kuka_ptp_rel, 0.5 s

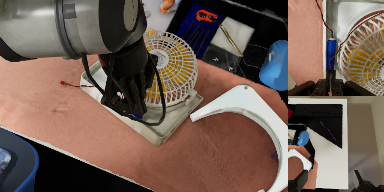R joints -7 -64 -6 -162 -1 126 -9, 348 -368 401, 47 -2 -88, -3 -100 0, 88. L joints -3 14 -20 -147 -37 158 -61, 388 105 44, -8 -28 -96, 96 -28 0, 4. Camera -3 0 737, 51 13 -85, 33 -94 5

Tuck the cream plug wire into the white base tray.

L: PTP_REL {A1 0.07, A2 -0.15, A3 -0.03, A4 -0.11, A5 -0.11, A6 0.08, A7 0.22}
L: GRIP(19.4)
